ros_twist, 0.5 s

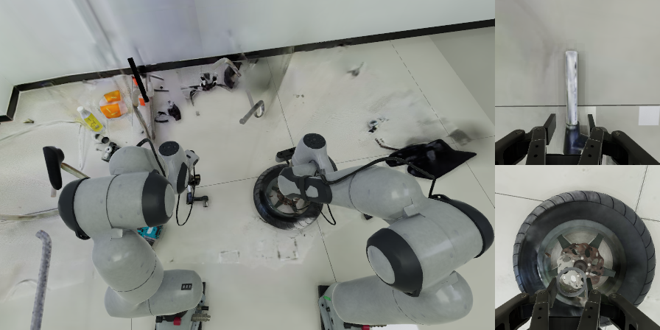R 419 -111 131, -2 7 -100, 39 -92 -7, 43. L 446 334 41, 1 0 -100, 20 -98 0, 48. Camera -34 52 1195, 46 1 -89, 3 -100 0

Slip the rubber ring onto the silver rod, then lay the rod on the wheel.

right_twist: {linear: {x: 0.000, y: 0.001, z: 0.000}, angular: {x: 0.00, y: 0.00, z: 0.00}}
right_gripper: {position: 0.030}
left_twist: {linear: {x: 0.001, y: 0.000, z: -0.011}, angular: {x: 0.00, y: 0.00, z: 0.00}}
left_gripper: {position: 0.048}
